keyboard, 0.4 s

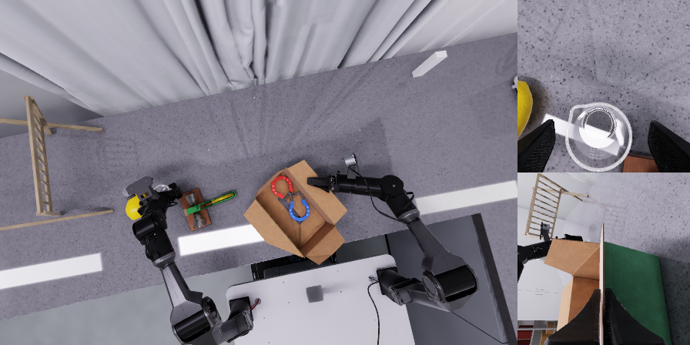R 166 752 33, -96 26 10, 28 92 26, 3. L -324 815 -3, -21 90 38, 88 0 48, 80. Camera 867, 0 100 8, 100 0 0

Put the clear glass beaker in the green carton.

R> x3 L> x40
